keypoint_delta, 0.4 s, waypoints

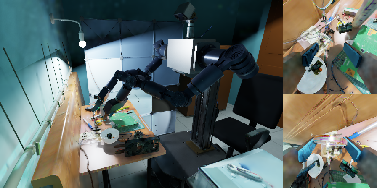R -314 458 935, -47 68 -56, -21 54 82, 58. L -217 483 897, -52 83 20, 47 9 88, 56. Camera 599, 0 34 94, 100 0 0

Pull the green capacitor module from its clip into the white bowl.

R500500500491522534508478467 L498506564458479491493490486
